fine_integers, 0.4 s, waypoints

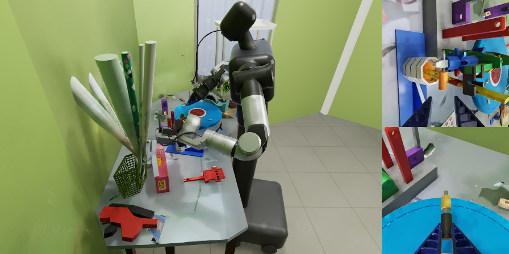R 344 -184 153, 66 54 -52, 65 -76 5, 13. L 305 174 156, 35 -69 -64, 0 -68 73, 27. Camera 58 1124 886, 17 -81 -57, -98 -20 0
34403,-18405,15290,-23392,-9091,-13341,1267,30481,17438,15640,22901,1813,4158,2725

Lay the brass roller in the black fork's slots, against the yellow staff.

34208,-18370,15306,-23424,-9018,-13283,0,22970,20252,18612,22849,1862,4158,2772
